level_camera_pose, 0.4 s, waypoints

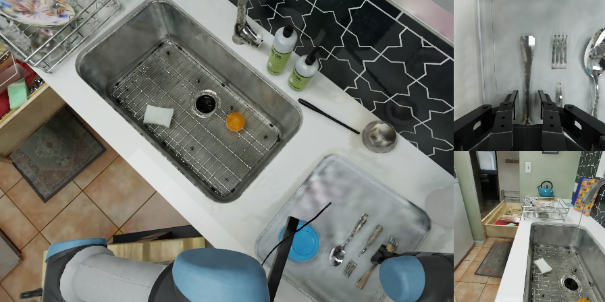R 425 780 -145, -10 99 -11, -74 0 68, 26. Camera 1055, 0 98 22, 100 0 0
R606695214490599489426500568026

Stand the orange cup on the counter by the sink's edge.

R597669237496599489418503558035
